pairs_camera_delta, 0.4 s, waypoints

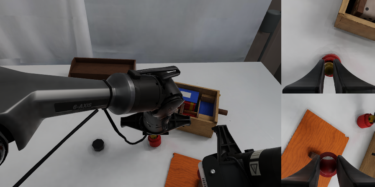R 136 165 390, -31 40 86, -14 -92 38, 22. L 36 98 519, 1 45 89, 100 -2 0, 12. Camera 485, -1 -74 -67

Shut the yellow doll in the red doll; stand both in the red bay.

R: position x=+0 y=+0 z=+0 rotation rx=-0.1 ry=+0.0 rz=-0.1 grip=-22 | L: position x=+3 y=-1 z=+2 rotation rx=+0.7 ry=+0.7 rz=+0.2 grip=-12
